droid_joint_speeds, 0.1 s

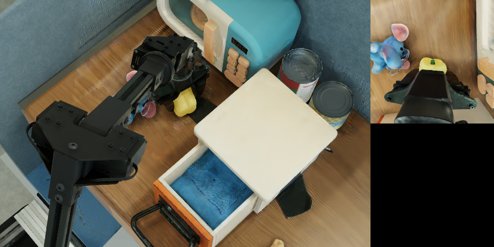R joints 24 31 3 1 49 -59, 357 153 24, 0 0 -100, 99 -16 0, 40. Camera 73 -166 847, 28 31 -91, 74 -67 0

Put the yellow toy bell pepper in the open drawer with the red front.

[0.06, -0.21, -0.19, -0.02, 0.27, 0.16, 0.35]
